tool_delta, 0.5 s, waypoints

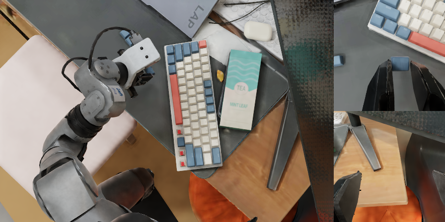R 200 783 -102, 64 33 69, 72 2 -69, 80. L -42 809 242, 52 80 30, 51 -1 -86, 21. Camera 878, 0 98 19, 100 0 0

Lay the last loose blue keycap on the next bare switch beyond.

L493592500477505530493
